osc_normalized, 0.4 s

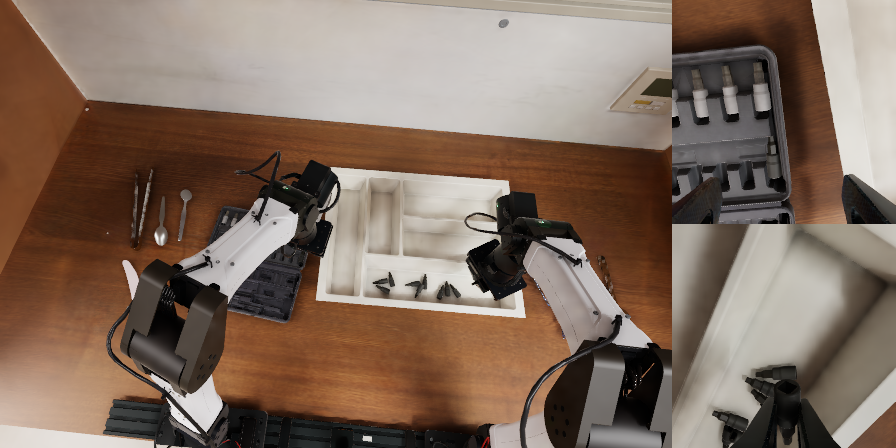R 319 -249 87, 4 1 -100, -87 -50 -4, 11. L 370 118 86, 18 -1 -98, -20 -98 -3, 58. Camera 58 35 845, 43 3 -90, 10 -99 2

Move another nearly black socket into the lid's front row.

[0.068, 0.264, 0.073, 0.285, 0.285, -0.191, 0.89, -0.048, -0.126, 0.092, 0.119, -0.352, -0.253, -0.24]
